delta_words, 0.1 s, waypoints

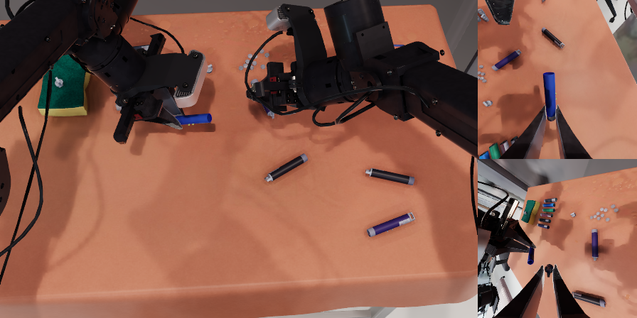R 26 730 428, -70 67 24, 70 61 37, 11. L -93 773 417, 52 83 -18, -25 -6 -97, 13. Camera 850, 0 91 42, 100 0 0

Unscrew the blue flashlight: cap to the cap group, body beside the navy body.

R right 60 down 30 away 50 tipnear 5 cw 1 tipright 20 close 11 L left 50 down 20 away 20 tipaway 1 ccw 10 tipleft 15 close 13
